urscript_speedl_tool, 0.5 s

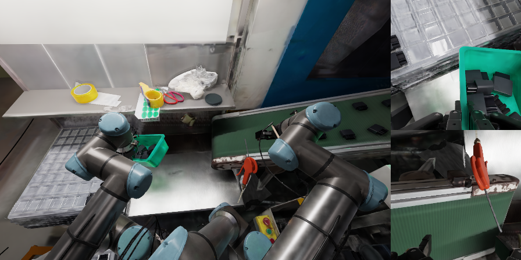R 338 527 441, 2 88 48, -100 0 4, 88. L -269 627 385, -14 97 21, 31 -16 94, 11. Camera 949, 2 74 68, 100 -3 0

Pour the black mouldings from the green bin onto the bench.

speedl(in_tool([0.000, 0.000, 0.000, 0.00, 0.00, 0.00]), a=5) # right
rq_move(0) # right
speedl(in_tool([-0.170, 0.029, 0.180, 0.03, -0.16, 0.05]), a=5) # left
rq_move(254) # left
